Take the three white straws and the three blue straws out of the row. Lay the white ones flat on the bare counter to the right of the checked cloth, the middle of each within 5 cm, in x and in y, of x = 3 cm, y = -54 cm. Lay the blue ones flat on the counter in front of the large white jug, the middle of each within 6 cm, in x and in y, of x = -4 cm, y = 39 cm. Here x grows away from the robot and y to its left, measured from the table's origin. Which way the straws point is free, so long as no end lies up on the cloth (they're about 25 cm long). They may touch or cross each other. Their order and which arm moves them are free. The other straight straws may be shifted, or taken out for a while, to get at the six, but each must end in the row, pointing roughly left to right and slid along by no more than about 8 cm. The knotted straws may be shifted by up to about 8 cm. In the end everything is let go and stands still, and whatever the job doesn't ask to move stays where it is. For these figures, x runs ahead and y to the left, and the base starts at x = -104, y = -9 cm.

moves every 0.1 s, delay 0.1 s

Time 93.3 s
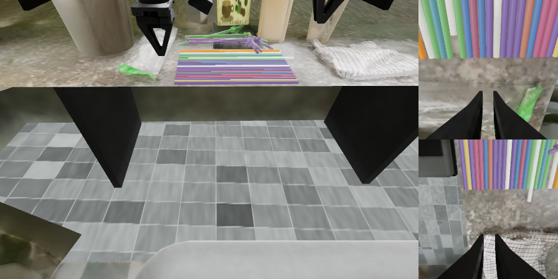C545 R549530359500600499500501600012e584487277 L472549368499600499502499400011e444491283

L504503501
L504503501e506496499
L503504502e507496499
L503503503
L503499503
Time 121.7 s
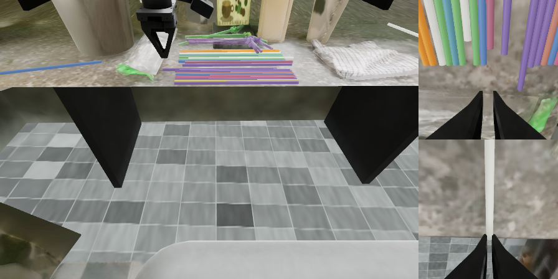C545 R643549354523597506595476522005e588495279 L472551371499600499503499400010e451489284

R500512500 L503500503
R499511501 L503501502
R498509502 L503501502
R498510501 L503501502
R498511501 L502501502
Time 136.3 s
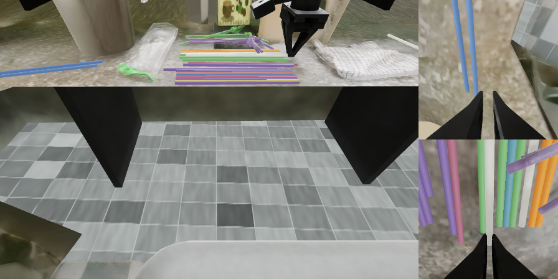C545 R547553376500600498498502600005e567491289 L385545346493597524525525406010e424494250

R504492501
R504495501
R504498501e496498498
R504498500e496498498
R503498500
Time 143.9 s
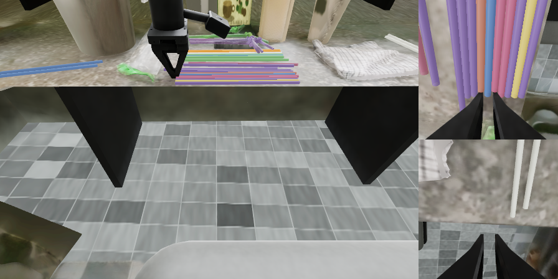C545 R631546348521598504596479520011e586490273 L481555356499600501506501400010e448485275

R500498497 L506499501
R502500498 L503500500500501500496
R502500498 L503500500
R501501498 L502500500
R501501498
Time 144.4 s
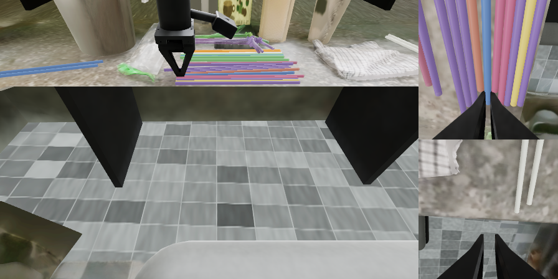C545 R630545347521598504596479520011e586489272 L483555356499600501505501400005e449484276

hold
hold
L501498500
L501496500
L500492500
L498490501
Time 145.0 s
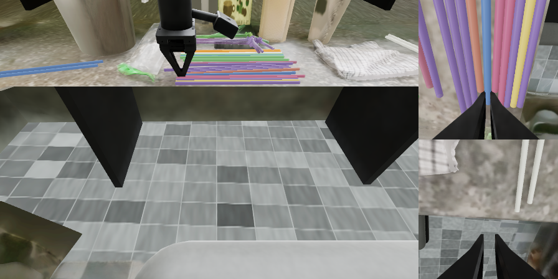C545 R630546347521598504596479520011e586489272 L483555356499600501505501400005e449484276

L498491500
L497490500
L497489500
L496488500
L496488500
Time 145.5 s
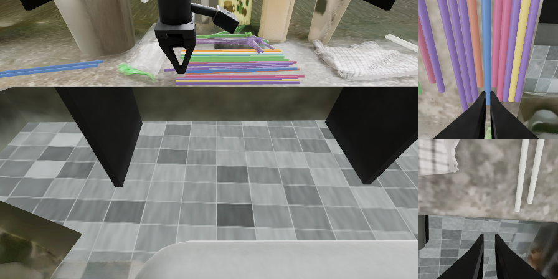C545 R630546347521598504596479520011e586489271 L483553356500600500505500400005e449484276

Re495499502 L496490500
Re495499502 L497493500
R500498503 L497495500
R499496505 L498496500
R501499501 L498496500
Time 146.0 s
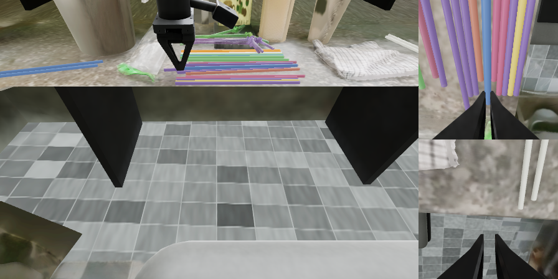C545 R630547346520598503596480519011e586489271 L483551356500600500505500400005e450484275

L498496500
L498496500
L499498500
L499499500
hold
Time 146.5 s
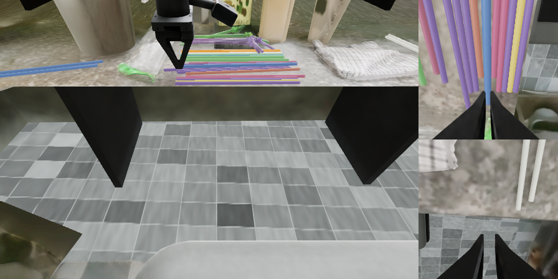C545 R630546346521598503596479519011e585489272 L482550356500600500505500400004e449483274

hold
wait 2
R498500501500498501500 L497499500
R495499502500497501500 L494498500499499500500
R488499503499493501500 L488497499
R483500504499490502500 L483497499500498500500
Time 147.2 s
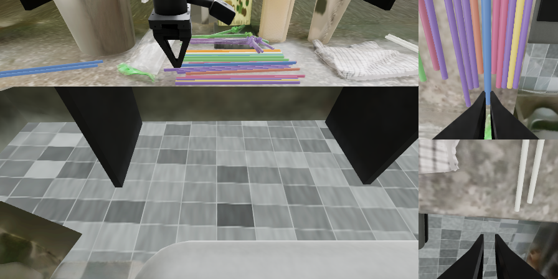C545 R630545347520598505595479522011e585488271 L481549355500600500505500400004e449483274

R476500506498486503500 L477495498500497500500
R474498507498484503500 L472494497500497500500
R473498507498483503500 L465494497500496500500
R472498507498482503500 L462494497500496500500
R482500503499489502500 L474497498
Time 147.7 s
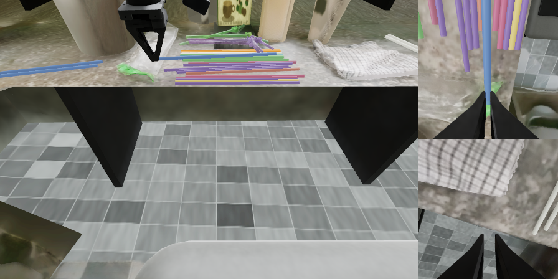C545 R618544351514599508587484547011e584486268 L469546355500600501509501400004e444483269

R483500502498489501500 L474498498500497500500
R479499505498486502500 L469498497
R481499503498489502500 L473499498500498500500
R481499504498489501500 L470500498501496500500
R476499506498485502500 L468501498501497501500
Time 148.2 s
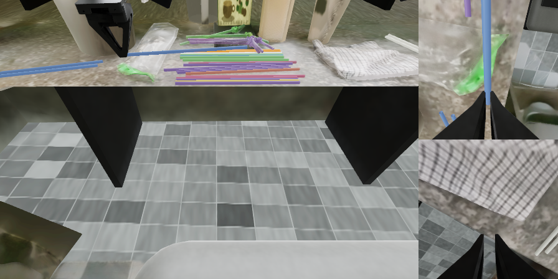C545 R609544354510599508576487564011e583485266 L455544354500600502513501401004e440484264

R480499504498488502500 L474502498
R479498505498488501500 L471501499502497500500
R476498506498485501500 L468503498503498500500
R477499505498487501500 L472504499502497500500
R477498505497488501500 L470503500503497501500
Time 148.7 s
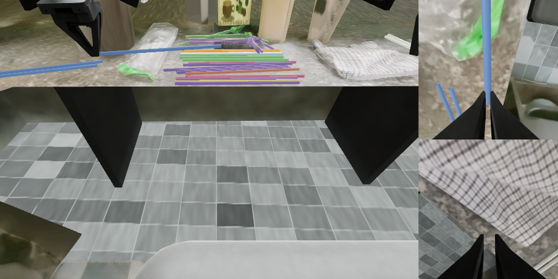C545 R600543357506600508560490580011e583484266 L441543353500600504516504401004e436486260

R474499507497485501500 L467503501504498501500
R477499507498488501500e501502505 L473505500502498500500
R478500508497488501500 L469505499502496500500
R472503509495485502500 L467505500503497501500
R479503507496489501500 L473505500503498501500
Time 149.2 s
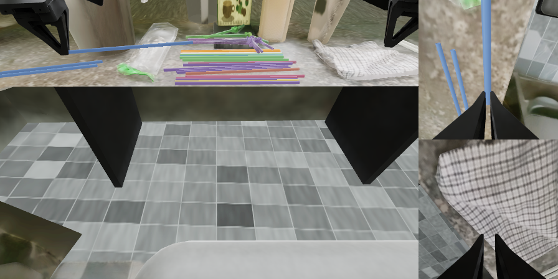C545 R588542361502600505540494592011e581484269 L427542353498600510519510402004e433487257

R476501511497490500500 L472506499502498501500
R473501515497488500500 L472506500503498501500
R470502515497487501500 L471505501503497500500
R470504516497489501500 L472505500502497500500
R472504518497491500500 L472505500502498501500
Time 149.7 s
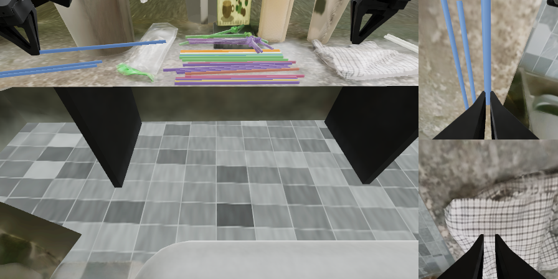C545 R574542368500600502520498598011e577486276 L413542353497599514522515404004e430489255

R470504520498491499500 L473505500503498501500
R479505512498494500500 L481505500
R480505512498495500500 L481505500
R477504517499494500500 L477505501502499500500
R472503521499492500500 L473505500503498501500
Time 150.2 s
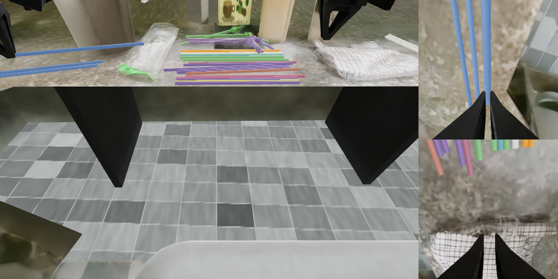C545 R563543377500600500508500600011e570489285 L402543352495598517524518405004e428491255

R476505512498493500500 L481506499
R481513509498496499500 L478506498503499500500
R481519510499496499500 L470506498504499500500
R486516509499497500500 L472507496503498501500
R489511504 L474510494
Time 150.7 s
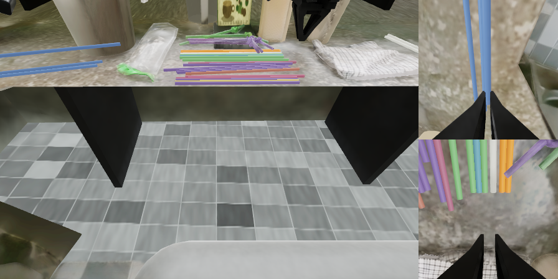C545 R552548383501600499499501600011e564493293 L389544350494597522526523406004e426493255

R497506501 L474510495
R499505501 L475510495
R499504501 L481514495
R500503500 L487515498
R500502500 L489514499
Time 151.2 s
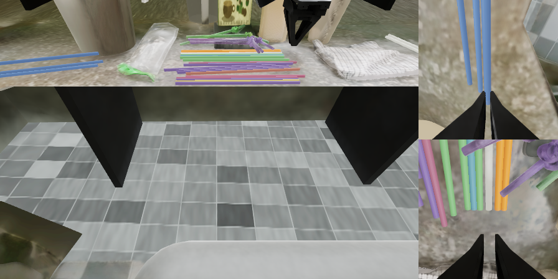C545 R550550384500600499497501600011e563494294 L378548347493597522526523406004e424495256

R499502500e495499499 L491512499e494506500
R500502500e495499499 L492509499e495505498
L495510498
R497500501 L498511500
L500511501
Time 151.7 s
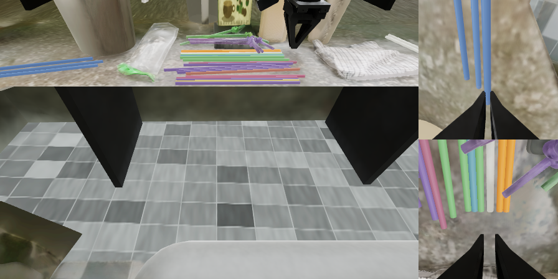C545 R550551384500600498498502600011e562494294 L375550347493597523526524407004e422497256

R500502500 L499512500
R500503499 L500513500
L500510500
L500507501
L500505501
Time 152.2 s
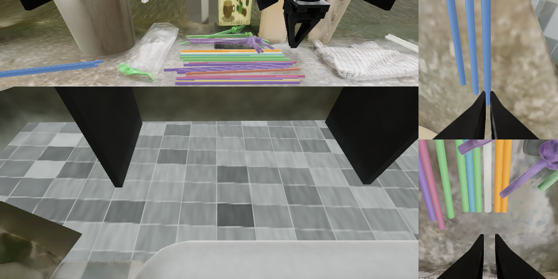C545 R550551385500600499498501600011e562494294 L375553347493597523526524407004e422498256

L500505501
L500504501
L500504501
L500504500
L500503500
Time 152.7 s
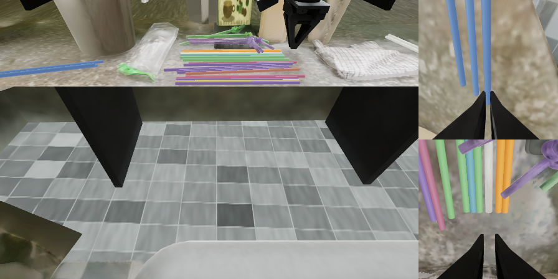C545 R550552384500600499498501600011e562495294 L375554347493597523526524407004e422498256

hold
hold
hold
R497506500 L500500500501500500507
R494511499 L500500500501500500507
R494512498 L500498499500499500505
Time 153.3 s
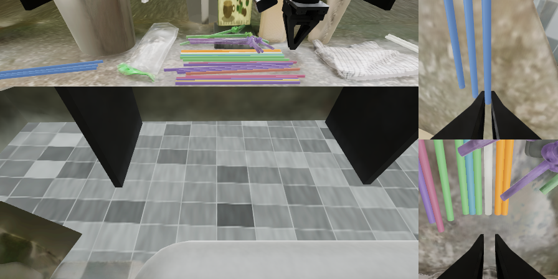C545 R550553384500600499497501600011e562495294 L375554347493597524526525407008e422498256

R495509499 L500495500
R496505500 L501490499
R496504500 L502484499
R495503500 L511480495
R495502500 L519479491
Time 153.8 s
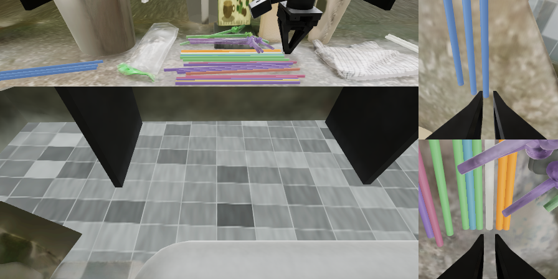C545 R547555384501600500497500600011e561495295 L375552346493597523527524407011e422497255

R489501500 L525480489501501500539
R483501500 L523482486501500500539
R485500500 L513488490500500500524
R492499500 L504493497500500500505
R496499500500501501495 L500497499
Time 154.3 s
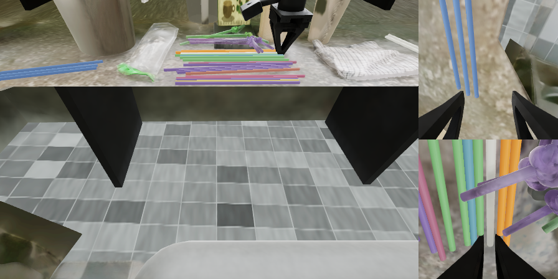C545 R543556384501600499497501600011e559495295 L385545343493597524525525407049e423495246

R498499500500501501495 L500498499
L500498498
R498500501 L500498498
hold
hold
